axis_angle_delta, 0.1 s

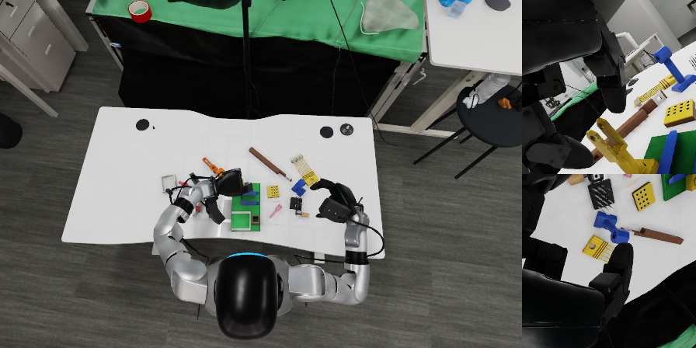R 245 -212 178, -2 68 -73, 98 14 10, 76, tips -1 40 135, -4 130 130, -42 45 65. L 336 45 101, 55 -17 -82, 14 98 -12, 43, tips 12 -58 128, 11 -110 133, -36 -43 60. Camera -3 -33 1091, 36 0 -93, -2 -100 0

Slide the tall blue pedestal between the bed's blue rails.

right position: 2.4 -3.3 0.1; rotation: -0.36 -0.29 -0.89 6.9; gripper: 5.6; thumb: 0.2 0.9 0.0; index: 0.2 -0.8 0.0
left position: 0.0 0.0 0.0; gripper: 5.0; thumb: 0.0 -0.1 0.0; index: 0.0 0.0 0.0
